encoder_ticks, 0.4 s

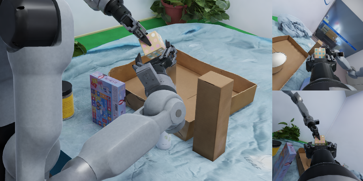R joints -81 71 31 115 2 17 -44, 436 -62 300, 60 79 12, 66 -57 49, 86. L joints 138 44 -77 -104 -119 12 27, 444 -52 300, 8 -89 -44, -74 -35 58, 56. Camera -332 -904 809, 56 66 -50, 77 -64 0
1121,2853,2401,3356,2075,2245,1543,86,3618,2546,1177,868,692,2186,2353,56

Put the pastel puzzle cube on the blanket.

1133,2842,2379,3351,2076,2240,1566,33,3618,2546,1177,868,692,2187,2354,14
